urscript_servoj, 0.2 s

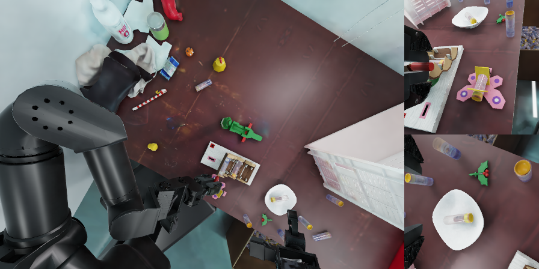R joints -78 -67 86 -130 34 14 89, 425 -272 134, 28 -23 -93, 64 77 0, 72. L joints -114 40 -139 -164 -5 66 -19, 305 31 133, 46 -44 -77, -33 72 -61, 13. Camera 406 224 778, -4 -4 -100, 77 -63 0
servoj([-1.3596, -1.1756, 1.5068, -2.2615, 0.5867, 0.2419, 1.5557]) # right
rq_move(33) # right
servoj([-1.9891, 0.6930, -2.4225, -2.8692, -0.0792, 1.1433, -0.3304]) # left
rq_move(214) # left

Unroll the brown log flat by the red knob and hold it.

rq_move(35) # right
servoj([-2.0025, 0.7002, -2.6309, -2.8789, -0.1526, 1.1417, -0.2107]) # left
rq_move(255) # left
